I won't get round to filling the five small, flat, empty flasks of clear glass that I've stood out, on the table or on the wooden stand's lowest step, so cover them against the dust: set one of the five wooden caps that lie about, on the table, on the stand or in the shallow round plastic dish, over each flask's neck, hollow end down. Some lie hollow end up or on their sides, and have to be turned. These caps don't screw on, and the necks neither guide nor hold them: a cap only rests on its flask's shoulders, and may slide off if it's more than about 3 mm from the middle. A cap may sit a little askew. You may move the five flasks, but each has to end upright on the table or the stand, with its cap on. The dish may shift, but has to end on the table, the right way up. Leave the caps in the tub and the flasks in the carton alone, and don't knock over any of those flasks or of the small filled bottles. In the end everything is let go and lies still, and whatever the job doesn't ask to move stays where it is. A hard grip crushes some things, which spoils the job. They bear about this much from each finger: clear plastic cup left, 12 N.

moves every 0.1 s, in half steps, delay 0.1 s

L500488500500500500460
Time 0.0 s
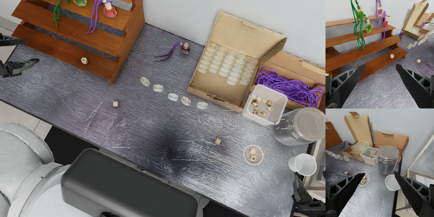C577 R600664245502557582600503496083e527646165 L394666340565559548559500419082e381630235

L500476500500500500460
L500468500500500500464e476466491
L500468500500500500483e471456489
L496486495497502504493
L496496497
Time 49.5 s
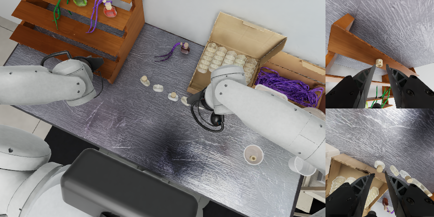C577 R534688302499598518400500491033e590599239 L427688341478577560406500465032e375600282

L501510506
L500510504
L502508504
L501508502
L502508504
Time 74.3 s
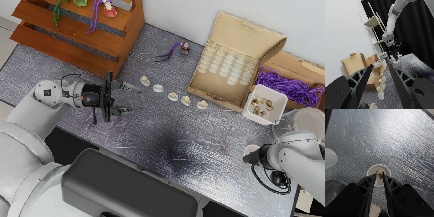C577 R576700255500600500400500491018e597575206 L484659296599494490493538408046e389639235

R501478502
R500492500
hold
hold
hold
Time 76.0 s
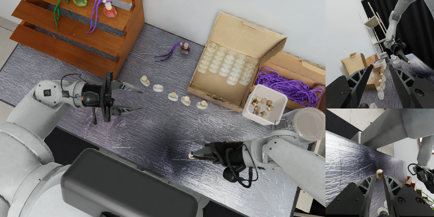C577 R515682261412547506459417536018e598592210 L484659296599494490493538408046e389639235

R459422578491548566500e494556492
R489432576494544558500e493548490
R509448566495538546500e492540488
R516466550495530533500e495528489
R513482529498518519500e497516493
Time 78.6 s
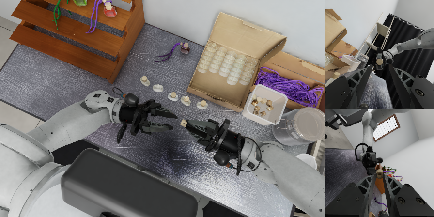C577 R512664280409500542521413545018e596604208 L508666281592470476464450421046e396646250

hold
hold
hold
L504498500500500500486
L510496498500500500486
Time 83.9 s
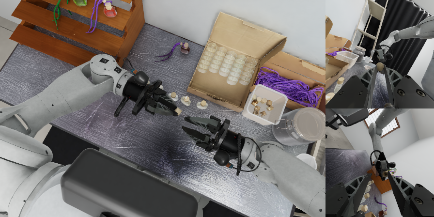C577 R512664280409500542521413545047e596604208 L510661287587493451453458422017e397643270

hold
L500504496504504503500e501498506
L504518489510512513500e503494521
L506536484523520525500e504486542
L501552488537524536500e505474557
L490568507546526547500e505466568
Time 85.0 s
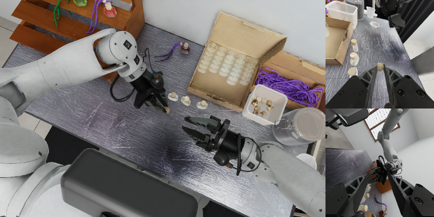C577 R512664280409500542521413545047e596604208 L499690301547577458454480413017e398629292

L446508622555498534500e495448537
L456498600542496524500e495458527
L473494561526498512500e496474515
L490494527511500504500e498488505
L498498505
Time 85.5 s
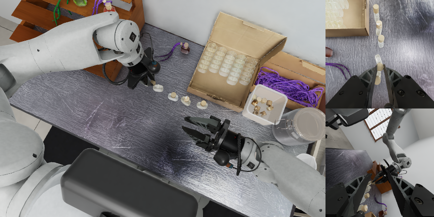C577 R512664280409500542521413545047e596604208 L490691321531594486458500409017e397620299

L498500501
L498500501
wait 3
L505502497
L514502496
L517502494
L514502496
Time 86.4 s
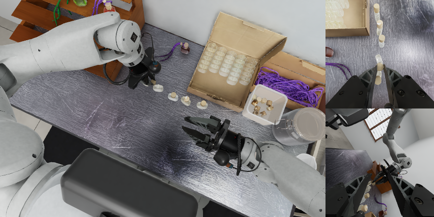C577 R512664280409500542521413545047e596604208 L491691320531594486458500409017e398620299

L510504498
L512504497
L514504496
L512504497
L510504498
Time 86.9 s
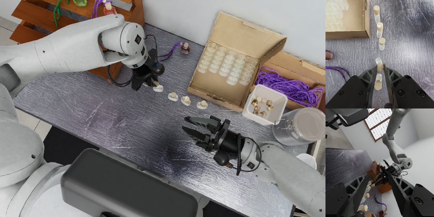C577 R512664280409500542521413545047e596604208 L493692319531594486458500409017e399621299

L507504497
L505506497
L504508498
L504512498
L505512496
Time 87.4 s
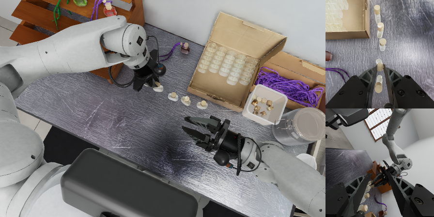C577 R512664280409500542521413545047e596604208 L494693319531594486458500409017e400622300

L503510496
L503508496
L502510499
L503512496
L503508496
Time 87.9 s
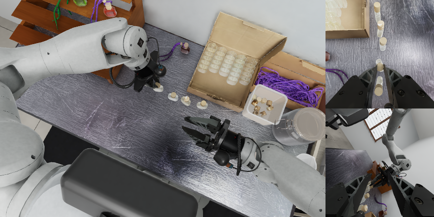C577 R512664280409500542521413545047e596604208 L494696319531594486458500409017e401623299

L503504496
hold
hold
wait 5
L500500500500500500516
L500500500500500500516
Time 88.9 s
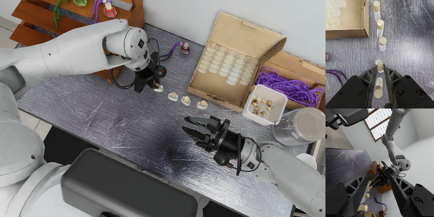C577 R512664280409500542521413545047e596604208 L494696319531594486458500409022e401623299

L500500500500500500510
hold
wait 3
L498488501
L495476503
L494472505
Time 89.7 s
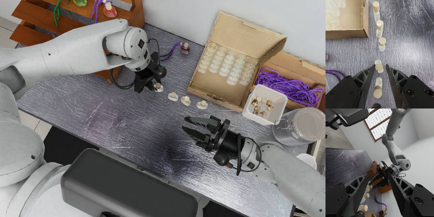C577 R512664280409500542521413545047e596604208 L494695319531594485458500409032e401623299

L494472505
L495470503
L493466503
L493468503
L493470499
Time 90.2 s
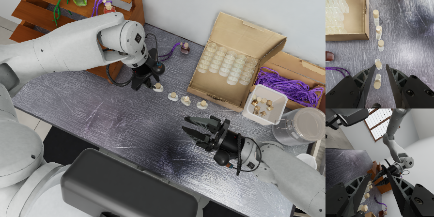C577 R512664280409500542521413545047e596604208 L493688319531594485458500409032e399620300

L493470494
L492470493
L492468493
L494478496
L496478497
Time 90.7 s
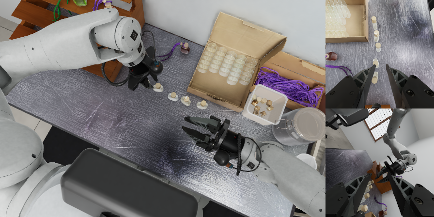C577 R512664280409500542521413545047e596604208 L491682316531594486458500409032e396617300

L494474492
L494468492
L492472493
L493472494
L494472492
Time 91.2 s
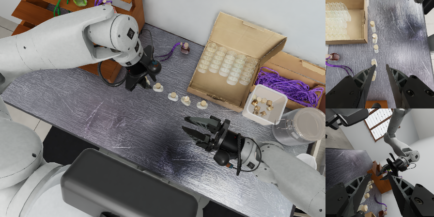C577 R512664280409500542521413545047e596604208 L490676314531594485458500409032e394615300

L495474494e489474505
L496484497e493480503
L495494504
L496498502
hold
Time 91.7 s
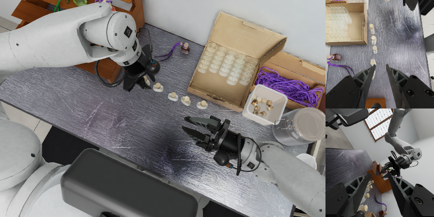C577 R512664280409500542521413545047e596604208 L490673313531594485458500409032e393612300

hold
hold
hold
hold
hold
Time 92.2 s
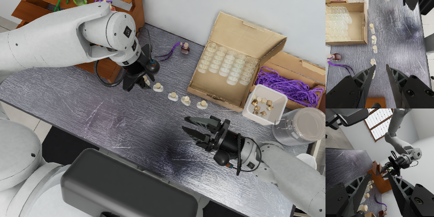C577 R512664280409500542521413545047e596604208 L489673313531594486458500409032e393612300

hold
hold
hold
hold
hold
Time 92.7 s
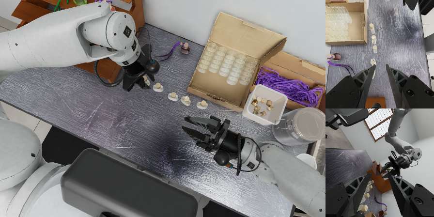C577 R512664280409500542521413545047e596604208 L489673313531594486458500409032e393612300

done
